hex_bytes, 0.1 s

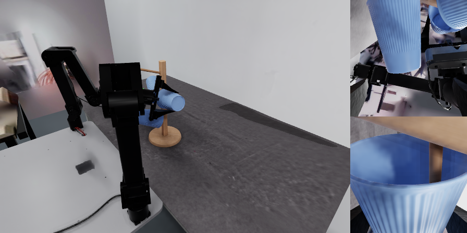R -5 327 652, 94 28 21, 20 -92 34, 70. L -211 398 743, 71 -3 -70, 17 -96 22, 88. Camera 554, 0 52 86, 100 0 0

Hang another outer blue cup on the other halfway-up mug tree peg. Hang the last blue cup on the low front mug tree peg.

80080080080080080000080080080080080080000D
